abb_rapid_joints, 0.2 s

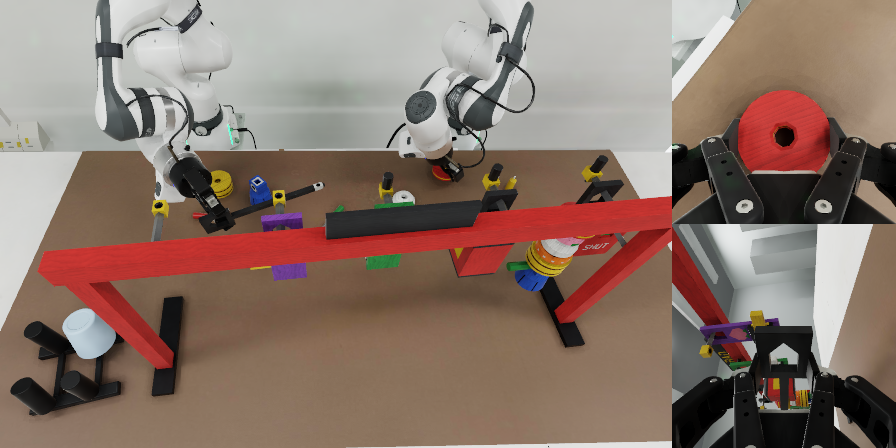R joints 4 -9 1 -153 143 117 -61, 559 -235 225, 80 60 5, -3 13 -99, 46. L joints -56 -14 20 -156 17 114 11, 247 309 17, -28 41 -87, 83 56 0, 70. Camera 1047 -42 876, -58 3 -81, 3 100 2
T_ROB_R: MoveAbsJ [4.0,-9.3,0.5,-152.8,143.2,117.3,-61.5], vmax, fine, tool0;
T_ROB_R: g_MoveTo 46.3;
T_ROB_L: MoveAbsJ [-55.8,-14.1,20.1,-155.7,17.4,113.7,10.8], vmax, fine, tool0;
T_ROB_L: g_MoveTo 70.4;

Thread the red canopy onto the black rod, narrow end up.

T_ROB_R: MoveAbsJ [4.5,-9.5,0.3,-152.9,143.3,117.6,-61.4], vmax, fine, tool0;
T_ROB_R: g_MoveTo 6.7;
T_ROB_L: MoveAbsJ [-55.9,-14.7,20.1,-154.5,17.0,111.6,11.4], vmax, fine, tool0;
T_ROB_L: g_MoveTo 29.6;
